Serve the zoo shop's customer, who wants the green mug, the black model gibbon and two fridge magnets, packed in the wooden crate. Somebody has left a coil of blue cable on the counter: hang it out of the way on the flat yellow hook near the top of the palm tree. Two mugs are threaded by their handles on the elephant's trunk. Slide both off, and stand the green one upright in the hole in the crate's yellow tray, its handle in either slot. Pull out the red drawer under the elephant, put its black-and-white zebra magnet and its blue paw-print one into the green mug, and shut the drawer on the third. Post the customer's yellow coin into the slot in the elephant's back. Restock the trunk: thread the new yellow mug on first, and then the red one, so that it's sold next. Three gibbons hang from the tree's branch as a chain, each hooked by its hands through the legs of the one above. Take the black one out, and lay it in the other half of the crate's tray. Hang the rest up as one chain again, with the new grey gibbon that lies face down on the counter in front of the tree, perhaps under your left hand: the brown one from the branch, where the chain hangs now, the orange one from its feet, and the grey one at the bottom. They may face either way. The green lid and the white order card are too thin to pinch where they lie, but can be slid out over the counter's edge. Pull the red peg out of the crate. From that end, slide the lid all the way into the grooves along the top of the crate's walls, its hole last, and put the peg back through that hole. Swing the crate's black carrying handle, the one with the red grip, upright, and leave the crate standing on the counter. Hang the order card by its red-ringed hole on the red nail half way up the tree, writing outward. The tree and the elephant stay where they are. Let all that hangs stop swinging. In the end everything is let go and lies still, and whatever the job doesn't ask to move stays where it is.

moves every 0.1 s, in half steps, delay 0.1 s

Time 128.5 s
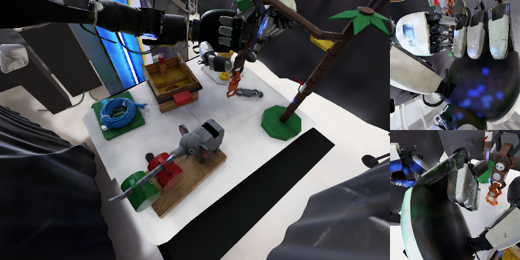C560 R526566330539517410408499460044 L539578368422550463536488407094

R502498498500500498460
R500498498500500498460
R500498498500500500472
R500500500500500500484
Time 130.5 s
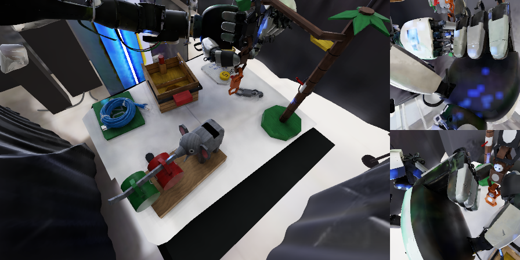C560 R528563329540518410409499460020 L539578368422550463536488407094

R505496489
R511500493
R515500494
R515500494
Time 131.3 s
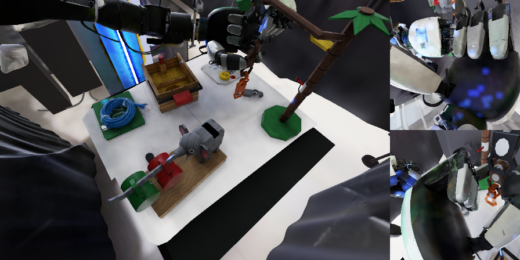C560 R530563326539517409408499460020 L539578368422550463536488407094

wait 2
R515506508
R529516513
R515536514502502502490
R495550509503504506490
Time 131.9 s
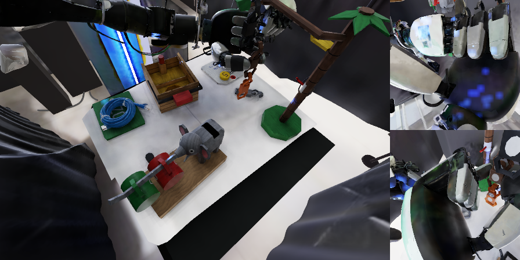C560 R534565327539517409408499461020 L539578368422550463536488407094

R466552496503506506490 L495488491494506485460
R448544482504508504490 L492478481487510470460
R435522468502508504490 L487472476484510468461
R430508464500508502490 L486472478484510468477
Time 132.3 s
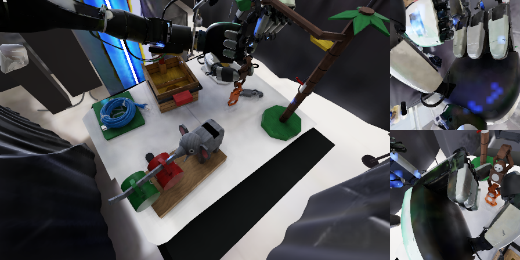C560 R527573327535520409407497464020 L538576367427559465529480406061

R426496457500510500490 L484476480486512468489
R426490457498510500490 L484474480486512466500
R426486457498510502490 L484476480484512466500
R428482458498510502490 L482476480484512468500
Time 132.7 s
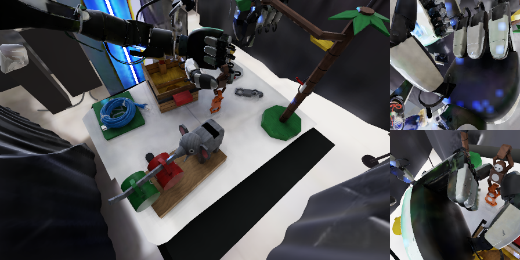C560 R515572320530520407405497468020 L536572363441572464514465407045

R428478458498510500490 L482478480486512468500
R428478458496510500490 L482478480485512470500
R426480457496512500490 L482478480484512468500
R428480458496514500490 L484478480484510468500
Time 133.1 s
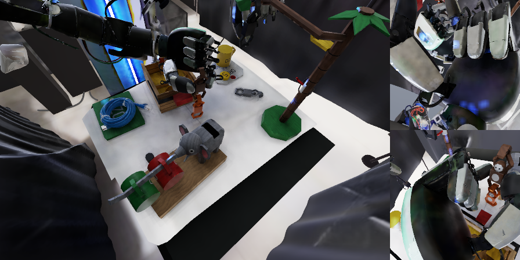C560 R503569314525519405404497474020 L534568359458581460497454411045

R438490465496512500490 L482480480486512468500
R447500472496512500490 L482480480486512468500
R468504484498506502490 L484480480486512468500
R487502494 L484480480486512468500
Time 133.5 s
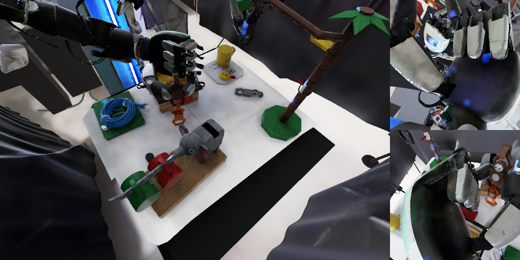C560 R492568308517517403402496482020 L532563355478585453476449418045

R496500498 L486480478484512466500
L486480478484512466500
L486482480486512466500
L488484481488512466500
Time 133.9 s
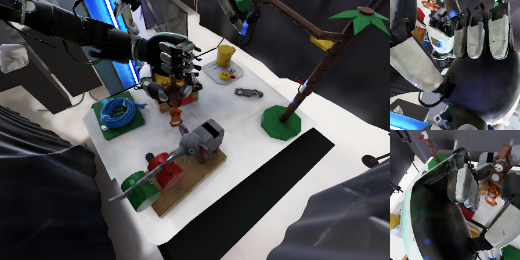C560 R491568307518517403402496482020 L529559351495584445456449426045

L488484481488512466500
L490482479486512466500
L488482479486512466500
L488482479486510466500
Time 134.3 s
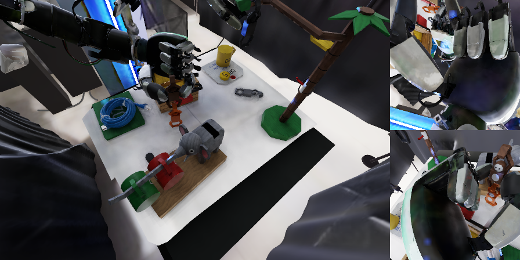C560 R491568307517517403402496482020 L527555347510577437439455435045

L488482481486510466500
L490482481486512466500
L490482479486512464500
L492482479486510464500
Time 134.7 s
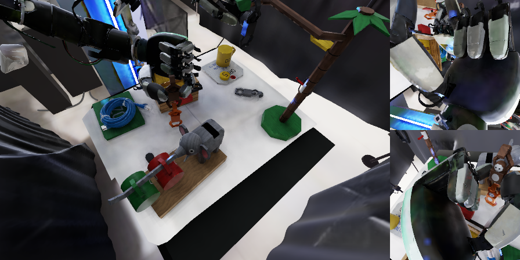C560 R491568307517517403402496482020 L525552344521568430426464443045

L490484479488510464500
L490484479488512464500
L496490485492508479500
L499490488492506481500
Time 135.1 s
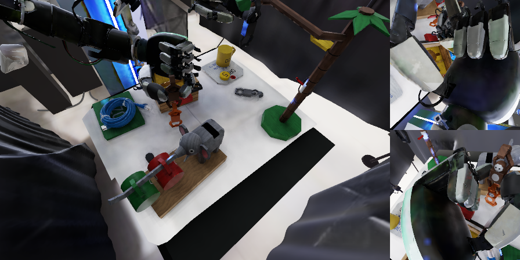C560 R491568307517517403402496482020 L523548341530555422415478452045

L497488488491506477500
L495488487491506477500
L497494492495504487500
L499494492495504487500
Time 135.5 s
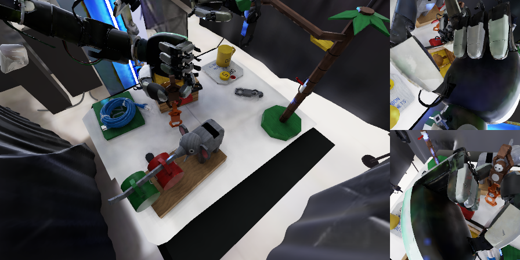C560 R491568307517517403402496482020 L522546339533546418411488457044

L499490490494504483500
L497490488492504481500
L497490488492504481500
L499496492495502489500
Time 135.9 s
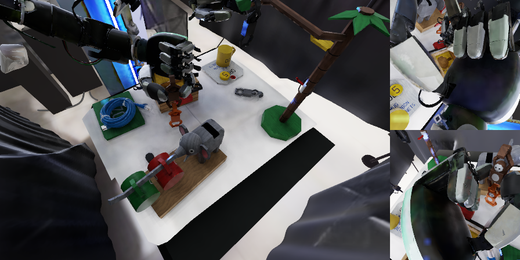C560 R491568307517517403402496482020 L522544337535539415409495460044

L500498496
hold
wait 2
L507506489498502498500
L510512481
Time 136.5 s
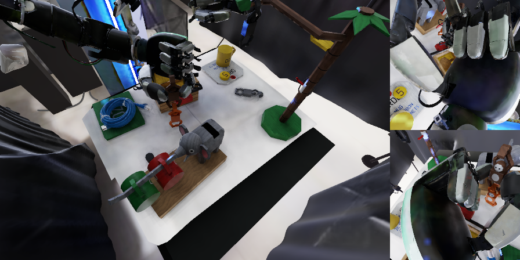C560 R491568307517517403402496482020 L522544336536537414408498461044

L513514477498502498500
L506508485
L503506488498500498500
L503506488
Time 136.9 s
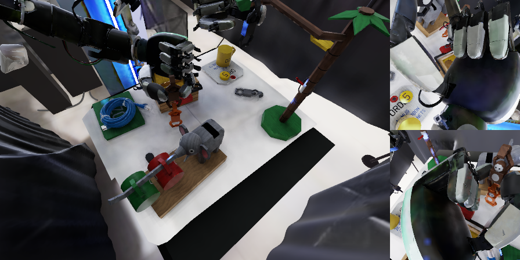C560 R491568307517517403402496482020 L524546333536536414408499461044

L506508487498502498500
L508506487
L508506487496500498500
L505506489
